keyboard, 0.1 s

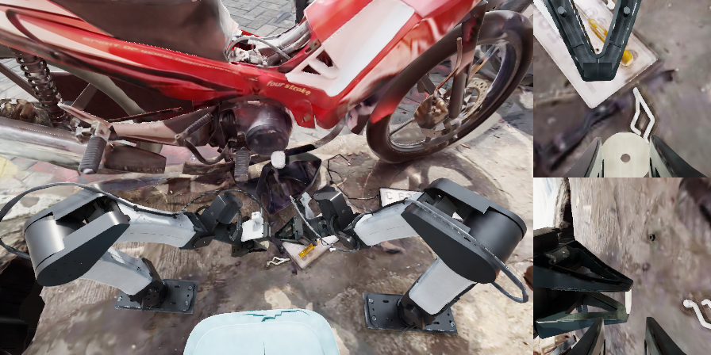R 15 686 252, -88 48 -2, 48 88 1, 26. L -39 707 237, 74 67 -3, 1 -6 -100, 29. Camera 834, -3 83 56, 100 4 0

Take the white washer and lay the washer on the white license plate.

L> x29
